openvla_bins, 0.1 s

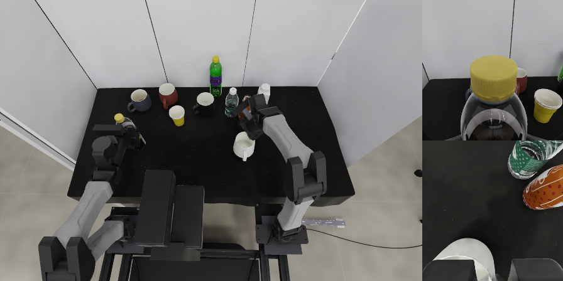R 176 -14 976, -21 14 97, 74 -62 25, 7. L -328 -38 891, 3 -78 63, 100 1 -3, 58. Camera 934, -2 -48 -88

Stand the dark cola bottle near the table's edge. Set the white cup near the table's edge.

128 128 128 128 128 128 0 128 128 128 128 128 128 59
